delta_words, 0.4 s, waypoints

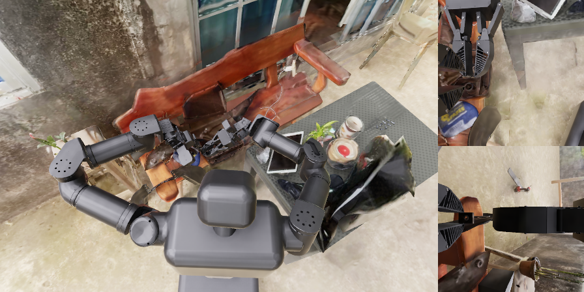R -50 1067 559, -82 42 -38, -42 0 91, 13. L -87 1013 544, 38 91 18, -82 42 -38, 18. Camera 1223, 1 87 49, 100 -1 0

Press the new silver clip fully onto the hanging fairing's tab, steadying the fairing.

R right 1 down 1 away 2 tipaway 0 close 13 L right 2 down 5 away 1 tipaway 0 close 1
